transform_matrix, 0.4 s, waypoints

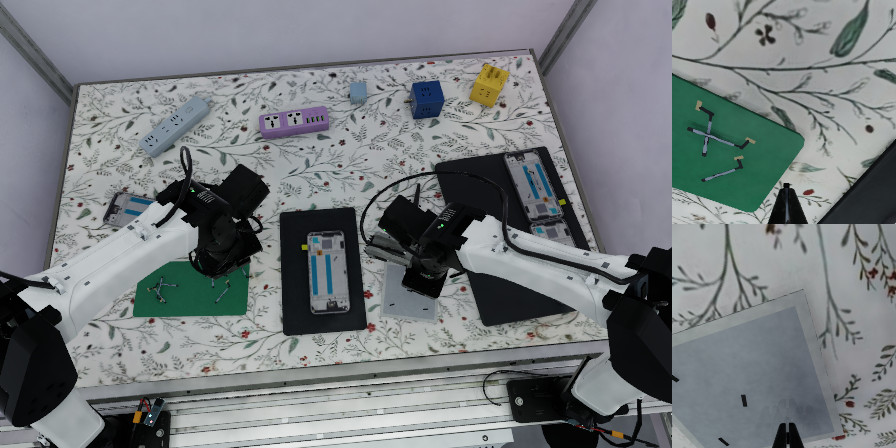R 231 -172 29, -1 -2 -100, 88 -48 0, 2. L 282 171 56, -1 1 -100, 42 -91 -2, 2. Camera 62 1 790, 36 -2 -93, -8 -100 0
right matrix: 0.483 0.875 -0.011 0.231 0.875 -0.483 -0.020 -0.172 -0.023 0.000 -1.000 0.029; gripper: 0.002
left matrix: 0.905 0.424 -0.013 0.282 0.424 -0.905 0.013 0.171 -0.007 -0.017 -1.000 0.056; gripper: 0.002

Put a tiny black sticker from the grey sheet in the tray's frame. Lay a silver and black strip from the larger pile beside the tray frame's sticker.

right matrix: 0.962 0.274 -0.009 0.202 0.274 -0.962 -0.010 -0.201 -0.012 0.007 -1.000 0.047
left matrix: 0.999 0.033 -0.011 0.283 0.033 -0.999 0.016 0.043 -0.011 -0.017 -1.000 0.054; gripper: 0.000
